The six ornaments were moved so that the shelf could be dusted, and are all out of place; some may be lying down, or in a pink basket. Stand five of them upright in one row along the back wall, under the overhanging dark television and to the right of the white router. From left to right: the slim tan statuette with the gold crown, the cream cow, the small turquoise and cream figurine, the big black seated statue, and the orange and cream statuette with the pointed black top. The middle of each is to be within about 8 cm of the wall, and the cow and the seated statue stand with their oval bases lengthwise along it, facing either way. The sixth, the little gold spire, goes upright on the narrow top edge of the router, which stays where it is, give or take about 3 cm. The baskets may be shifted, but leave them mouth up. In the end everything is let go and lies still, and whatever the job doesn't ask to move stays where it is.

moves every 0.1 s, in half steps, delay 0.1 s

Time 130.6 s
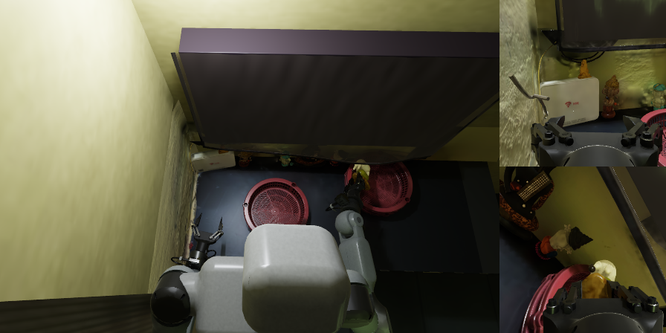C569 R613836373531551580560424525037e592785221 L457833329518526595598501481089e434762184

R433494480518512519490
R438500481513510518490e430512470
R434510482516508519490
R428508485522508522490
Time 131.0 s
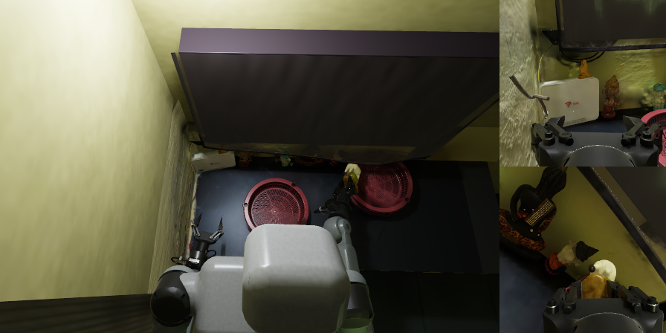C569 R604834371532545583569429512037e581788217 L457833329518526595598501481089e434762184

R444518484513504518490e476496480
R451532487514502520490e503492485
R448532493522500522490
R444556494523494524490
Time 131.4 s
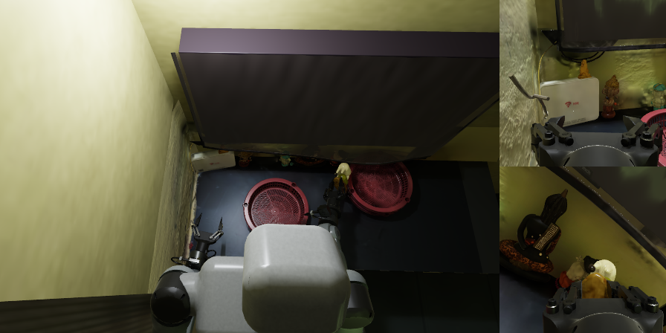C569 R593836370529536589579438499037e576788213 L457833329518526595598501481089e434762184

R455568496523492524490e525500512
R479550496513496514490e546498516
R482542503510494508490
R481532509516492511490
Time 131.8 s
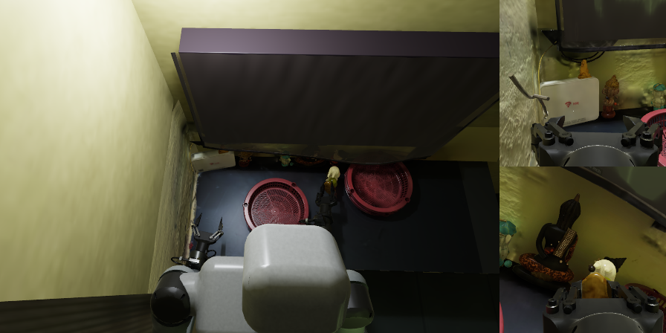C569 R585845370520525595587452494037e578788215 L457833329518526595598501481089e434762184

R482544503512494512490e526506530
R488536502508496509490e532502529
R485524507507494505490
R489518506509496504490
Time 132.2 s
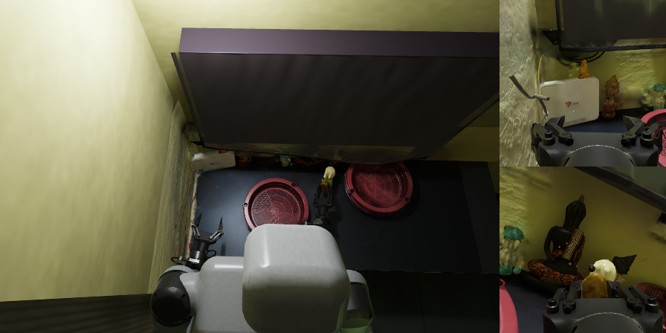C569 R583851370516520597590458493037e581789219 L457833329518526595598501481089e434762184

R488520502507496505490
R490518502503498506490e518502519
R492512503503498506490e522500518
R489508504505496503490
